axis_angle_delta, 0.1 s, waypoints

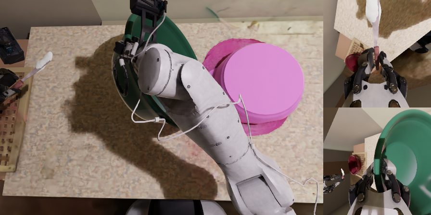R 598 124 320, 61 49 -63, 4 -81 -58, 18. L 482 390 339, 21 -11 -97, -79 -60 -11, 13. Camera 298 -1 854, 25 6 -97, 1 -100 -6

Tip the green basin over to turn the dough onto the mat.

right position: 0.0 0.7 0.5; rotation: 0.53 -0.85 -0.02 0.5; gripper: 0.0
left position: 0.0 0.0 0.0; rotation: 0.26 0.25 -0.93 0.1; gripper: 0.0
